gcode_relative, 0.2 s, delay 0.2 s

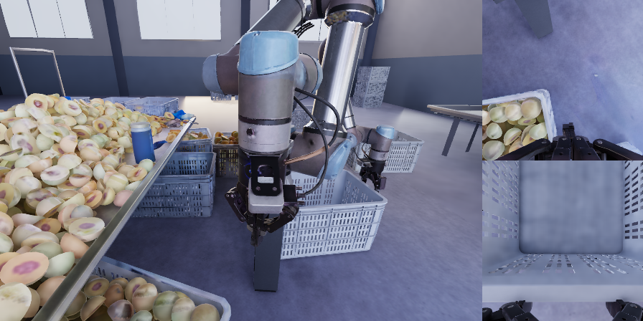R -508 -54 241, 0 -1 -100, 20 -98 1, 88. L 50 656 520, 1 1 -100, -89 46 -1, 0. Camera 62 991 804, 5 -92 -38, -100 -6 1

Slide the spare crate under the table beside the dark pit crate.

T1 G91 G1 X43.1 Y7.3 Z0.6 A0.0 B-0.3 C0.6 S87.6
